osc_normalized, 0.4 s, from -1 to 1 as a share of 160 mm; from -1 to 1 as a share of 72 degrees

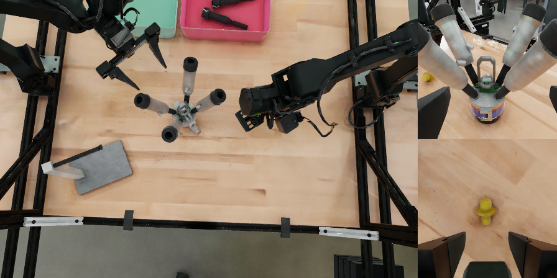R -59 -145 59, 8 21 -98, 59 -80 -12, 48. L -10 135 145, -69 -67 -26, -70 72 0, 79. Camera -309 -16 884, 20 0 -98, 4 -100 0

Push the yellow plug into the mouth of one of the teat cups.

[0.011, 0.032, -0.148, 0.000, 0.000, 0.000, -0.04, 0.000, 0.000, 0.000, 0.000, 0.000, 0.000, -0.99]
